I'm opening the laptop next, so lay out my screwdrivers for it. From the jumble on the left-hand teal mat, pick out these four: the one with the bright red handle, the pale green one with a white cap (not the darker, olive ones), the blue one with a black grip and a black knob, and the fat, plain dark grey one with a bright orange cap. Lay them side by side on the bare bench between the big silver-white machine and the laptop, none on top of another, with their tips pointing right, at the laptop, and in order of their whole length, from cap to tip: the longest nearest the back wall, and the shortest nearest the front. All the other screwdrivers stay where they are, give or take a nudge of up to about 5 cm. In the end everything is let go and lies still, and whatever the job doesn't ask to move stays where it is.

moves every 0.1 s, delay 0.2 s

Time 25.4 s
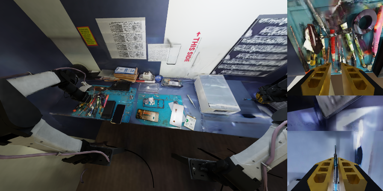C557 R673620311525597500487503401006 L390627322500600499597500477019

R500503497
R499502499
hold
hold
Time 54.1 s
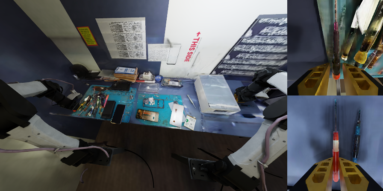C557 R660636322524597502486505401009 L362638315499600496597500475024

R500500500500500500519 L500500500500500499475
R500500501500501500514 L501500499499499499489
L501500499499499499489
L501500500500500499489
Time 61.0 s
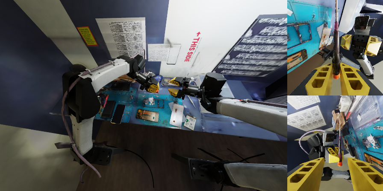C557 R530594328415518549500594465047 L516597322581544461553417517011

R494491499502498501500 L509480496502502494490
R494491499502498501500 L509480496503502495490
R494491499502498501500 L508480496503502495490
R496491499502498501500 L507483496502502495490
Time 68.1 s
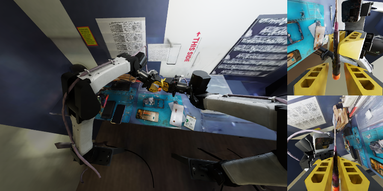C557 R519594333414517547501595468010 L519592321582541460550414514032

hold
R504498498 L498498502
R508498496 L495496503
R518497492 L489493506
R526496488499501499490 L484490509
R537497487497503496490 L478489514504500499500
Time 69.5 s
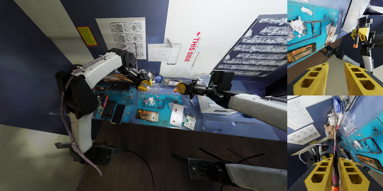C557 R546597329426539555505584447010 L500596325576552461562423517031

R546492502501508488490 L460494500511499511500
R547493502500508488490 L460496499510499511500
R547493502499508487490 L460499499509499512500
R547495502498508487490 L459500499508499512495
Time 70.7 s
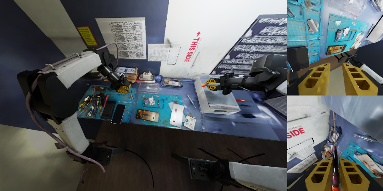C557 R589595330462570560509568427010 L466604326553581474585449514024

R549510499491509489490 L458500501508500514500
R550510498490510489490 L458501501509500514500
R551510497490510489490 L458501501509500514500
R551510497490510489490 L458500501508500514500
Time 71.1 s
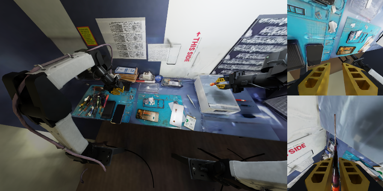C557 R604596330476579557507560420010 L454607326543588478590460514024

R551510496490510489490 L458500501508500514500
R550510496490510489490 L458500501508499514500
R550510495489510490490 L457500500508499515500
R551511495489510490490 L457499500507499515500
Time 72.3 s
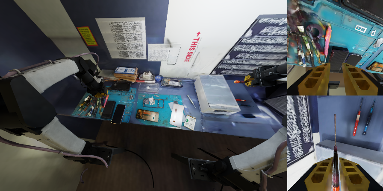C557 R648598331517593534494535407010 L420617327509599492598493518024

R542526493492510494490 L459502498504501508500
R532536494493507497490 L465504498503502506500
R524540495494505499490 L472505498502503505500
R518535496496503500490 L480504498501503504500
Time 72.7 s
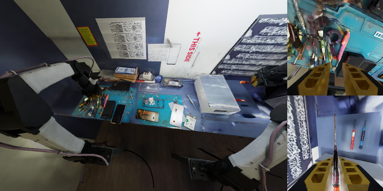C557 R660603331527593526489530405010 L409621328503600495598498520024

R513534494496502501490 L485505498501503503500
R511536492495502502490 L489506498500502503500
R510537491494502503490 L491507497
R508536490494502503490 L492506498
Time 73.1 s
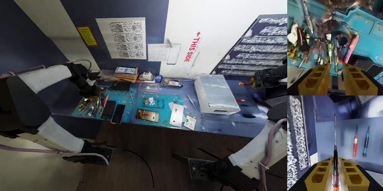C557 R664607333530591527488532406010 L405623328502600497598499518024

R508533491494501503490 L492507497
R506529490494501503490 L492506497
R507527491495501502490 L492506497
R507525492496501502490 L492506498
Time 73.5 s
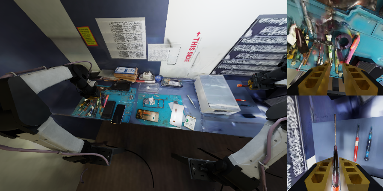C557 R665613333529592526487530405010 L405625328501600497598499518024

R508525491496501502490 L492507497
R506527490495501502490 L492507497
R505527490494501503490 L492505497
R503525489494500503490 L492504497
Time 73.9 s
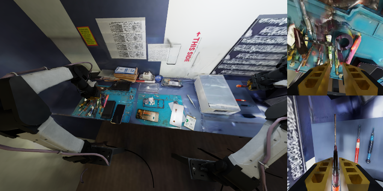C557 R667614334530592527487532406010 L405626328501600498598499518024

R503522490495500503490 L493503497
R503517490495500502490 L493503497
R503516490495500502490 L494502498
R503516490496500502490 L496501499
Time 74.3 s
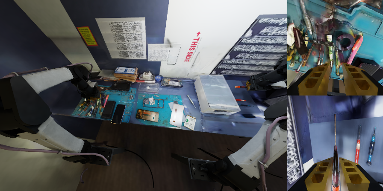C557 R667616334529592526487530406010 L404626328501600497598500518024

R503515491496500502490 L498500500
R501511493497500501490
R499507496
R498504498
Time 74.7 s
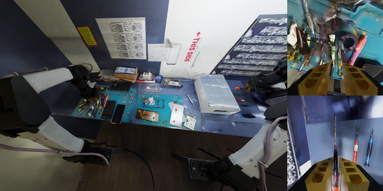C557 R668619332528593523486528405010 L403627327499600496598501517024

hold
R501497502
R500497502
R500497501
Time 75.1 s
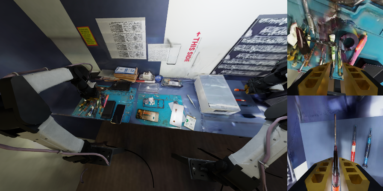C557 R668621331527594522486526404010 L403627327499600496599501517024

R499497501
R500497501
R500497501
R500496501
R500496501
R500496501
R500500501 L499502499
R500504501 L498505498
R499514500 L497512495500499499495
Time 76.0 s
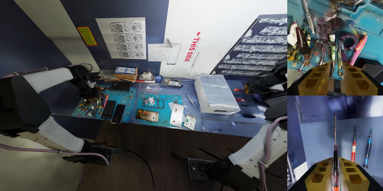C557 R668621331527594522487526404010 L403627327499600496599501517024

R498519499 L496517492499499499495
R498513498 L498515490
R498509499 L499514492
R499507501 L500513494
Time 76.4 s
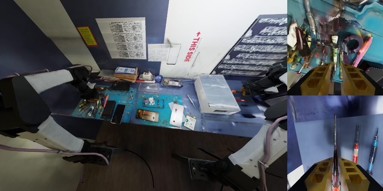C557 R668628331527594521486526404010 L401630327499600497598501519020

R499508500 L500512494
R499506499 L501512494
R499505500 L501511495
R499504499 L501510496
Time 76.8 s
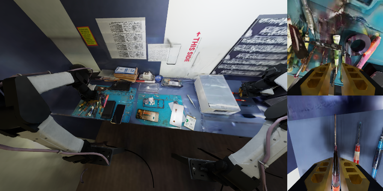C557 R668632331527594522486526404010 L401633326499600497598501519020

R499504500 L501510496
R499505500 L501511497
R499504500 L502510496
R498504499 L502508496
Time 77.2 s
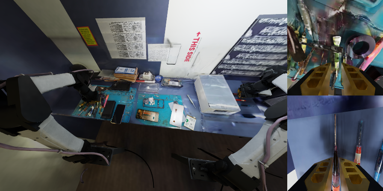C557 R668634331528594522487527405010 L401635326499600497598501519020

R498504499 L501507496
R499502499 L501506497
L502506496
L502505496
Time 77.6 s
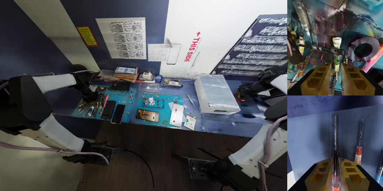C557 R667635331527594522486526404010 L401637326499600497598501519020

L502505496
L502505496
L502505496
L502505496
L503504496
L503503496
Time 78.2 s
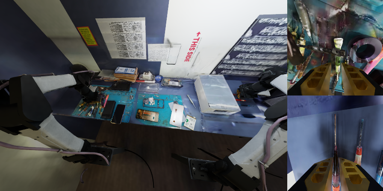C557 R668635331527594522486526405010 L400637326499600497598502519020

L503502497
L503502498
L503501499
L502501499
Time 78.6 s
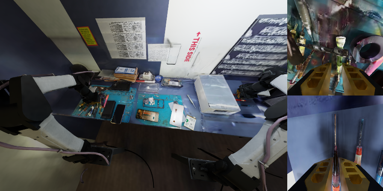C557 R667635331527594522486526404010 L400638325498600496598502519019

L502501500
L502500500
L502500500
L502500500
L502500500
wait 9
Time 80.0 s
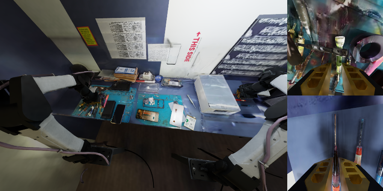C557 R667635331527594522486526404010 L400638325499600496598502519019

hold
hold
hold
hold
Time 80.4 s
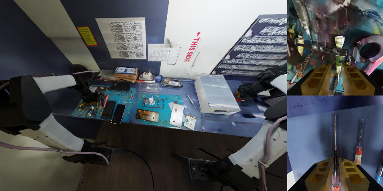C557 R667635331527594522486526404010 L400638325499600496598501519019

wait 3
R500500500500501500518 L501500501500500500480
R500500500500501500518 L503500501500500500480
R500500500500501500514 L500500500500500501494
L500499500500499501494
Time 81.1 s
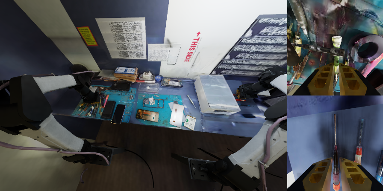C557 R667635331527594522486526404027 L401638325501600496598500519007

L500500500499499501494
hold
R500498500 L500498501
R500497501 L500496502
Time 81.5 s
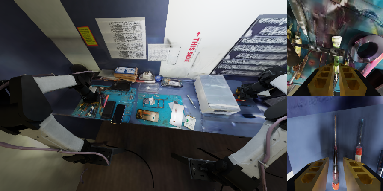C557 R668635331527594522486526404027 L401638325501600496598500519007

R501492501 L499492503
R502488502 L499488504
R502479503 L498483505
R504471504 L496479507503500503494
R501463502 L496475509504499504494
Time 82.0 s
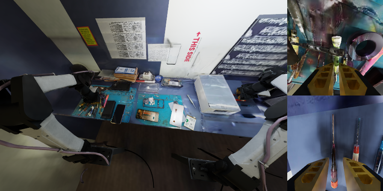C557 R667633330526594520486525404027 L402637324503600493598498519007

R499454501 L497472510505499505494
R501457502503500498500 L496473512506499505494
R499453502504500497500 L498469512507499506494
R494452500504500497500 L500464512507498506494
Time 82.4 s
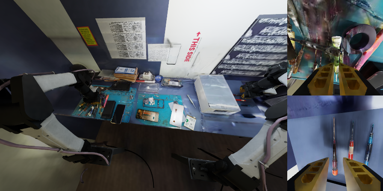C557 R666625329525595519486523404027 L404635323504599490598497517007

R493458499503501498500 L500464513508498506494
R488453500503500498500 L503455514510498506494
R482450499503500499500 L507447513510497506494
R474455500503497501500 L514444513511498506494
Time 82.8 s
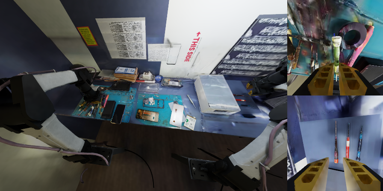C557 R664613327526595519485523404027 L407631323504599487599498517007

R471460502505496502500 L519445514512498506494
R465472503505493506500 L521453511514501504494
R459483502504491510500 L521460510516503502494
R453495500503489514506 L520466509520507500494
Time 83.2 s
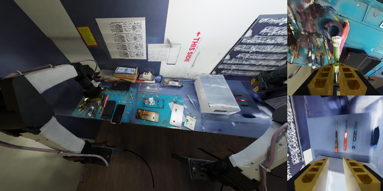C557 R656600326525594522489526404027 L416621324503599490599498514007

R451500501502488515506 L521472506521511498494
R450499501502487515506 L522477502521513497494
R450496502503486515500 L523479501521516497494
R450495501503486515500 L524479500521517497494
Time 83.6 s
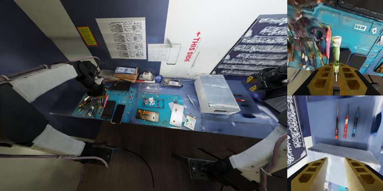C557 R643599325512596525494525403034 L425616326508600506600492503007

R450494501503486515500 L524478500521517497494
R450495501503486515505 L524478501522517496494
R450495501504486515505 L524478501522518496494
R449495500504486515500 L524478501521518496494
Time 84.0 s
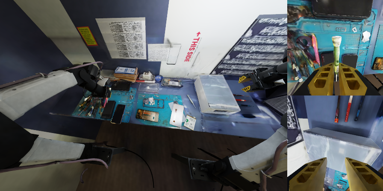C557 R630597325497596527501527404038 L435615326518596521598486483007

R449494500503486515500 L525479501521518496494
R449494500503486516505 L525479501522518496494
R449494500503486516505 L525479500522517496494
R450494499503487516500 L526478499522517496494
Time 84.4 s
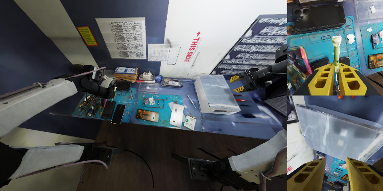C557 R616595324482594527509529405043 L444614326530589533591483462007

R449493499503487516500 L526478500522517496494
R449492499504487516500 L526479500521517495494
R449492498504487516500 L525479500521517495494
R450492498503487517505 L526479499522517495494
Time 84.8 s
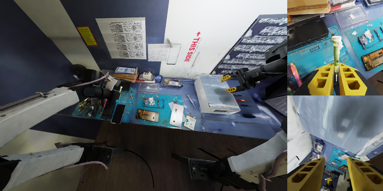C557 R603594324467591526517533407045 L454612326543580542581486443007

R450492497503487517505 L526478499522517495494
R450492498503487517500 L526478498522517495494
R449491497503487517500 L526478498522517495494
R449490497503487517500 L526478498522517495494
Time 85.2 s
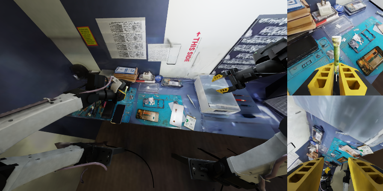C557 R589593323453586523523537410049 L464611326557568546567492427007

R450490497503488517500 L526479498521517494494
R451490497503488517500 L526482498520517494494
R451489496503488517500 L527486498519517495494
R451489496503488518500 L527489497518517496494
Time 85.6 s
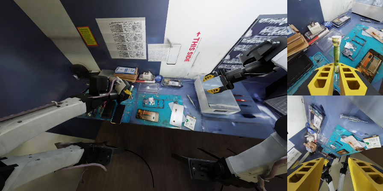C557 R576592323441579518529541414049 L474607326572553546552504414007

R451488495502488518500 L527488497519517495494
R451488495502489518500 L526487497519517495494
R451489496502489518500 L526487496519517495494
R452490496501489518500 L526487497519517495494
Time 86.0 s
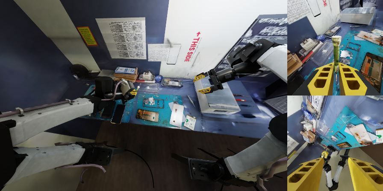C557 R562589322430570511534547418049 L484605326583540538535516408007

R452489496501489518500 L527485498520516494494
R453491497501489518500 L527482500520516493494
R453493498500489519500 L528479501521516493494
R454496498499489519500 L529476503522516493494
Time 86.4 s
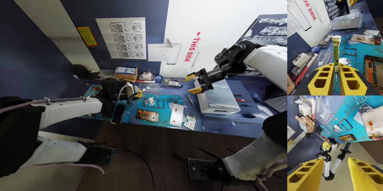C557 R548586320421561504537553424049 L493607324592530526518529406007

R455498500498489518500 L529474504523516492494
R468501502498492515500 L520476504518511494494
R471501504498494513500 L518477504517510494494
R473499505499495512500 L518476505517510494494
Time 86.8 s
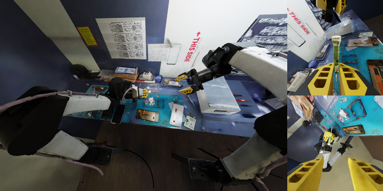C557 R535585318414551495539558429049 L502606323597521513503542409007

R472500505499495511500 L519476506517509494494
R474503505498497510500 L517477505516508494494
R479504505498499508500 L515477505515507494494
R483506502495500507500 L513478506514506494494
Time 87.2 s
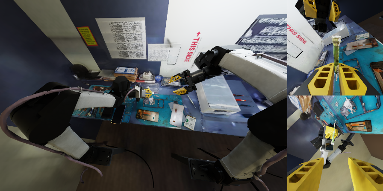C557 R528584318412547492540563433049 L508604322599515503494551414007

R485506499493500506500 L512479506513504495494
R486504498494500506500 L511479507512503495494
R488501499494500506500 L508479507511501495494
R489500498494500505500 L508479508510501495494
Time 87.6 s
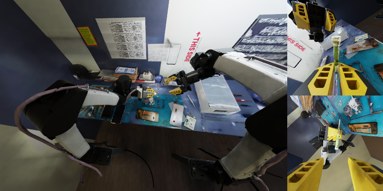C557 R525587319411545492539564433049 L511604321599512496489557419007

R488500498496500506500 L508480508510502496494
R488500498496500505500 L508480508510502496494
R491498496495499505500 L506480507509500496494
R493494497497499505500 L504482507507499497494
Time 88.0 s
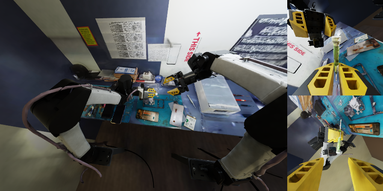C557 R523589319411545491538563432049 L513603322599510492487562422007

R494494498498499505500 L503482508506498497494
R495494498498499505500 L502482509506497497494
R495494498498499505500 L502482509506497497494
R495495499498500505500 L502482509506497497494
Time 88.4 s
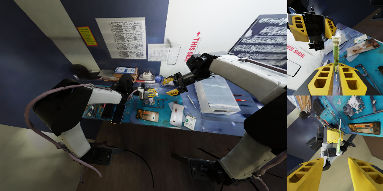C557 R522589319411545491538562431049 L514603321599510490486562423007

R496497500499500504500 L502484508505497498494
R498499499 L501487507504497498494
L500490505503497499494
R500502500 L500491503502498499494
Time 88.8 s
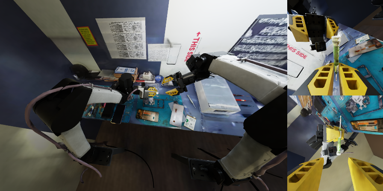C557 R521587319409541490536563431049 L514601323599508491488565425007

R500503500 L499492502
R501503500 L499492501
R500502500 L499493500
L500496500
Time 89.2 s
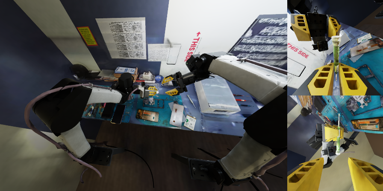C557 R521587319409540490535563430049 L515600323599508493489566425007

hold
hold
hold
R498502500
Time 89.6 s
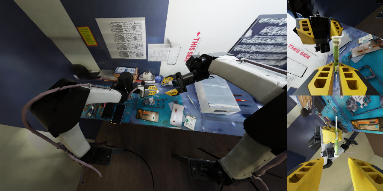C557 R521587319409540490535563430049 L515598323599508493490566426007

R496503500
R490505499499500499500
R486506498
R485506497
R487504496497501498500
